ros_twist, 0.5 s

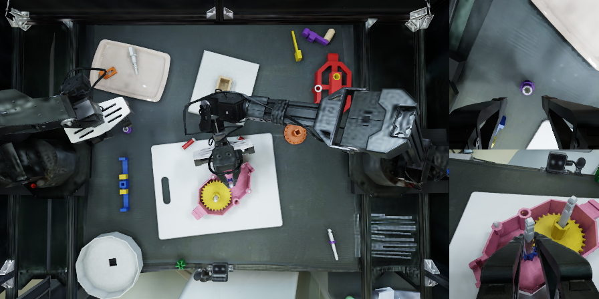R -55 -30 77, -89 -20 -40, -22 98 0, 10. L 90 275 59, 0 0 -100, 49 -87 0, 45. Camera 15 -8 701, 3 -1 -100, 0 -100 1

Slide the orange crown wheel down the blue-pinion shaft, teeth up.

right_twist: {linear: {x: 0.030, y: 0.005, z: 0.015}, angular: {x: 0.00, y: -0.01, z: 0.00}}
right_gripper: {position: 0.023}
left_twist: {linear: {x: 0.000, y: 0.000, z: 0.000}, angular: {x: 0.00, y: 0.00, z: 0.00}}
left_gripper: {position: 0.046}
